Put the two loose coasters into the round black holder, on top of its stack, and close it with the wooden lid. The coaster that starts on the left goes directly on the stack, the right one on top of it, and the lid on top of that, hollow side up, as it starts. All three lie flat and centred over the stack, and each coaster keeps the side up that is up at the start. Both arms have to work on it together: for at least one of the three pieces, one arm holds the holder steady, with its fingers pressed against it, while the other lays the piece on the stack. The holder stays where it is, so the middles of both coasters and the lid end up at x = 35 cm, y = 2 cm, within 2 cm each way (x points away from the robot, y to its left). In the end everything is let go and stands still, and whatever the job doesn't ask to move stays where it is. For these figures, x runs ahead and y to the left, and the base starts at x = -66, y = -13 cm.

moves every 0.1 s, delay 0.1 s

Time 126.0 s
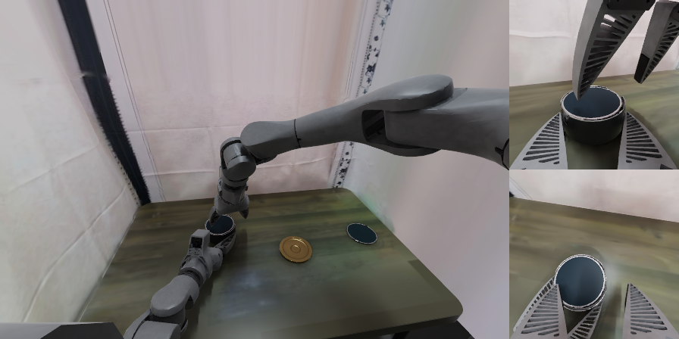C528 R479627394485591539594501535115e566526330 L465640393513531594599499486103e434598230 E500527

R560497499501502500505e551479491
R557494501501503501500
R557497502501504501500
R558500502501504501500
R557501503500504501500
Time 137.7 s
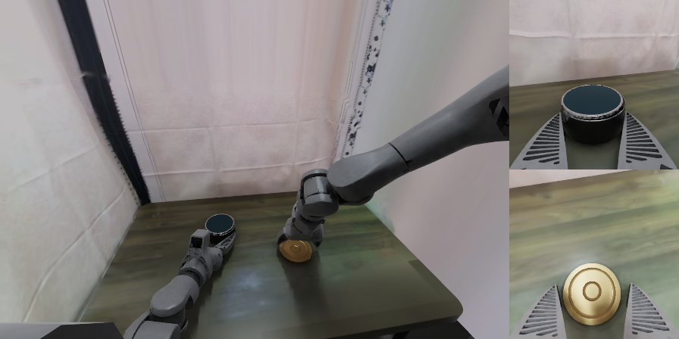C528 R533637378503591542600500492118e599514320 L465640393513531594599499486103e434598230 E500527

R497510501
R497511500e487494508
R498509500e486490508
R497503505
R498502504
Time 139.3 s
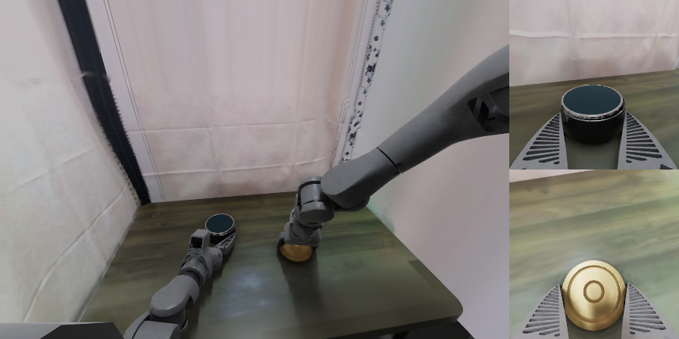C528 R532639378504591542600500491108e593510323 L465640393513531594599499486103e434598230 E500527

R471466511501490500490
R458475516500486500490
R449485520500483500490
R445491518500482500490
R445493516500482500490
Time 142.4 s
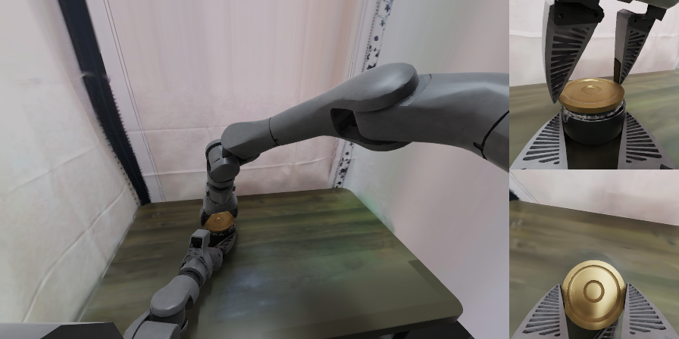C528 R464629398484590540594501535109e549523330 L465640393513531594599499486103e434598230 E500527

R503502501500500499511
R503502501
R503502500
R503503499
R502502499
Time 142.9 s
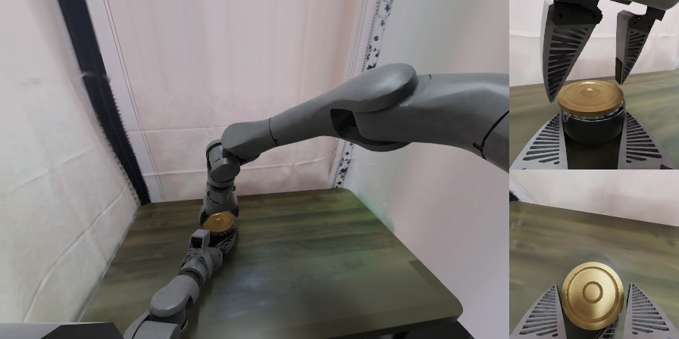C528 R464629398485590540594500535118e550522330 L465640393513531594599499486103e434598230 E500527

R502490499
R502479499
R513466498 L500500500500500500518
R525460496 L500500500500500500518
R526465499e535476501 L499496494500500500514
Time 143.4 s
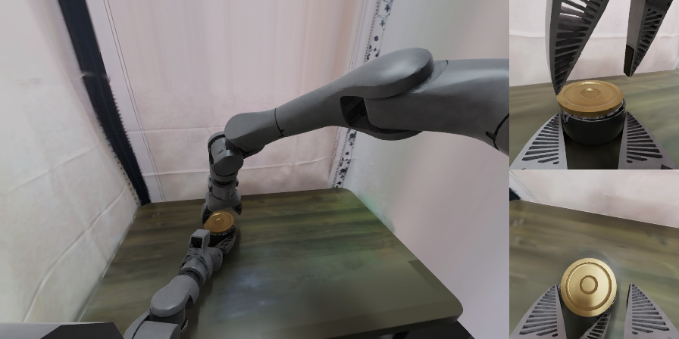C528 R471621395486591539593499536118e554517331 L465640393513531594599499486117e434598229 E500527

R520473501e528484499 L498492487
R511486502 L497489477
R503490505 L495487470
R499493504 L496490473
R498494503 L497495479
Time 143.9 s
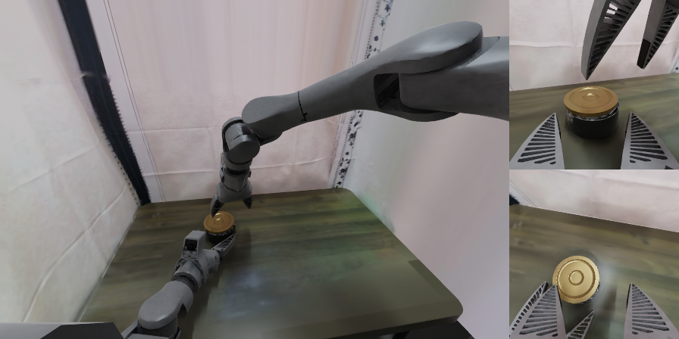C528 R476615394486591539593500536118e562512331 L464633384513530594599499487118e433596221 E500527

R498495503 L498499489
R498494504 L499502495
R498496503 L500503498
R499497502 L500502498
R499498501 L499502499
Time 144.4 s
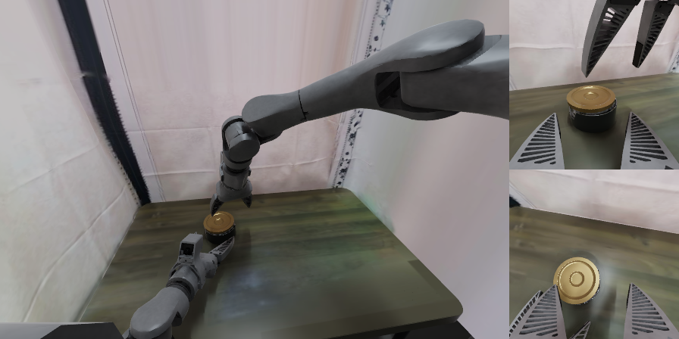C528 R476614395485591539593500536118e563511331 L464632382513531594599499487118e433594218 E500527

L499502499
hold
hold
hold
hold
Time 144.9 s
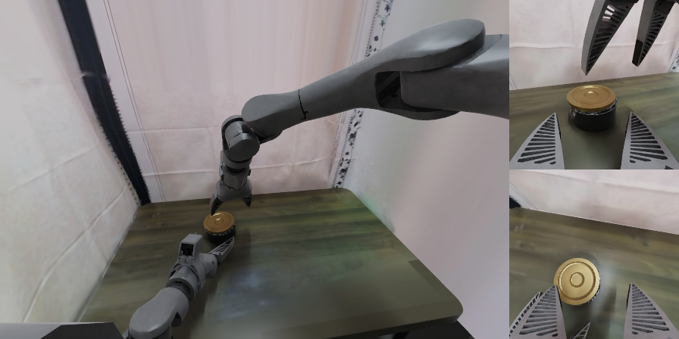C528 R476614395485591540593500535118e563511331 L463632381513531594599499487118e433594217 E500527

hold
hold
hold
hold
hold
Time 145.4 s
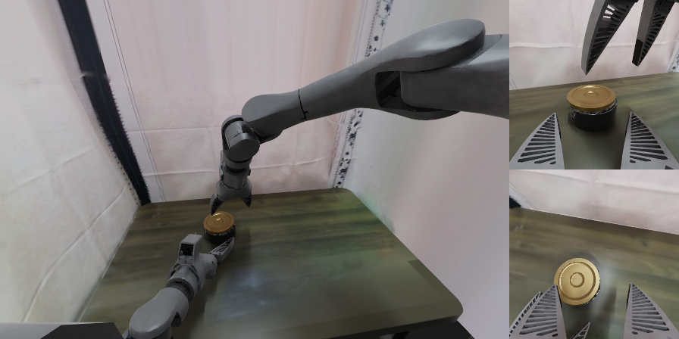C528 R476614395485591540594500535118e563511331 L463632381513531594599499487118e433594217 E500527

hold
hold
hold
hold
hold
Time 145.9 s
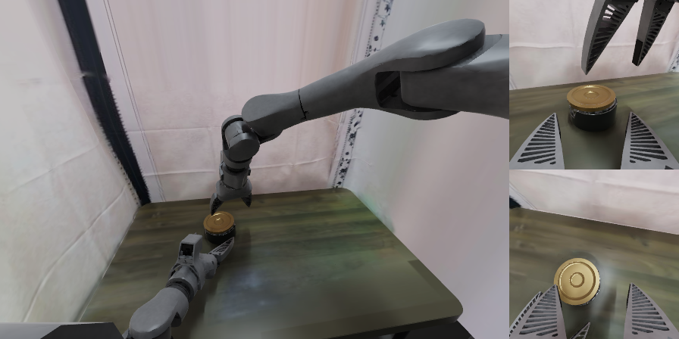C528 R476614395485591540594500535118e563511331 L463632381513531594599499487118e433594217 E500527

done
